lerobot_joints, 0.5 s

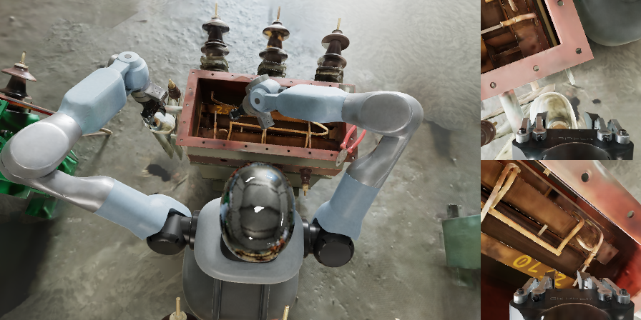R joints -108 -75 79 103 -20 28 -17, 456 81 678, 20 37 -91, -58 79 20, 32. L joints 82 44 -41 -101 -38 -6 68, 403 354 704, -5 -4 -100, -92 40 3, 53. Camera -42 33 1701, 30 1 -95, 7 -100 2
{"right_j1.pos": -108.5, "right_j2.pos": -75.1, "right_j3.pos": 78.6, "right_j4.pos": 103.4, "right_j5.pos": -20.3, "right_j6.pos": 28.0, "right_j7.pos": -17.2, "right_grip.pos": 31, "left_j1.pos": 81.7, "left_j2.pos": 43.7, "left_j3.pos": -41.5, "left_j4.pos": -100.9, "left_j5.pos": -38.1, "left_j6.pos": -6.3, "left_j7.pos": 67.6, "left_grip.pos": 52}

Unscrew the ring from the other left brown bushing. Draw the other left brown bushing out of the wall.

{"right_j1.pos": -109.9, "right_j2.pos": -75.9, "right_j3.pos": 80.1, "right_j4.pos": 102.4, "right_j5.pos": -12.7, "right_j6.pos": 29.1, "right_j7.pos": -23.8, "right_grip.pos": 31, "left_j1.pos": 79.8, "left_j2.pos": 46.7, "left_j3.pos": -42.1, "left_j4.pos": -105.6, "left_j5.pos": -38.0, "left_j6.pos": -7.4, "left_j7.pos": 66.5, "left_grip.pos": 52}
